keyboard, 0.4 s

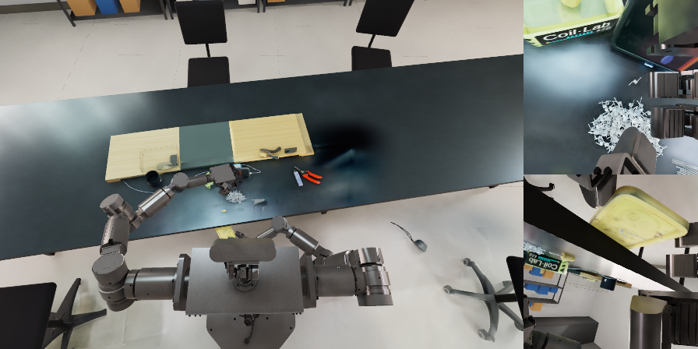R -136 1342 352, -55 30 78, 83 24 50, 67, tips -59 -53 144, -80 -135 144, -50 -142 139, -5 -90 64. L -134 1250 592, -3 96 -28, 61 24 76, 9, tips -57 97 112, -55 109 109, -31 132 119, -11 105 33. Camera 1317, 2 88 47, 100 -2 0

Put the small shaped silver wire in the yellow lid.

R> x1 L> a9 f39 w2
